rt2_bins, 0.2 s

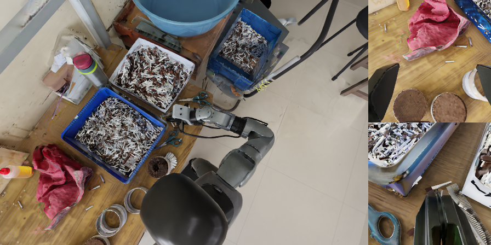R 275 -165 31, 68 54 -50, 61 -79 -2, 0. L 214 365 205, 71 -34 -62, -39 -92 5, 82. Camera 92 -36 794, 16 -20 -97, -75 -66 1

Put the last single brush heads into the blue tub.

0 139 136 119 128 128 128 255 128 128 128 128 128 128 0
